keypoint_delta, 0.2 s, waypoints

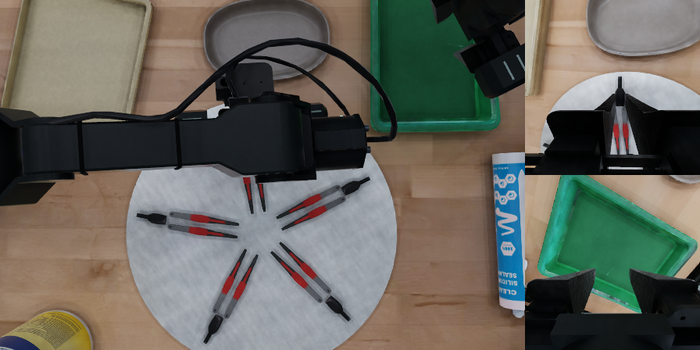R 234 607 189, 0 100 -1, -46 1 89, 44. L -28 661 81, -13 96 26, 99 11 8, 13. Camera 704, -1 100 2, 100 1 0

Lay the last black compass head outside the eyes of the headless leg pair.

R500500500502500496498500504 L502509488480497502506500500
